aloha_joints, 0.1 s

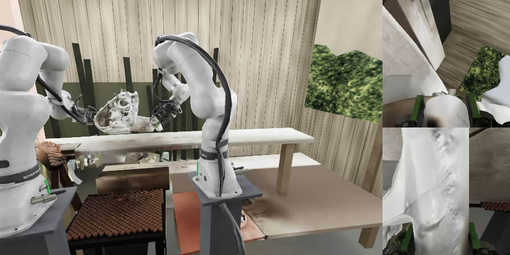R joints 42 38 -44 -106 80 103 -4, 610 -146 141, -2 74 -67, -60 -54 -59, 58. L joints -7 42 14 -94 -96 118 19, 761 227 155, 43 -80 -41, 52 -14 84, 51. Camera -705 -59 453, 93 -25 -26, -26 -97 0
[-0.130, 0.741, 0.246, -1.647, -1.671, 2.054, 0.326, 0.56, 0.725, 0.668, -0.773, -1.858, 1.392, 1.799, -0.064, 0.63]

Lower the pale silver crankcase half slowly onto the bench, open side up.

[-0.183, 0.671, 0.277, -1.698, -1.581, 2.115, 0.217, 0.13, 0.727, 0.614, -0.785, -1.883, 1.334, 1.712, 0.037, 0.19]
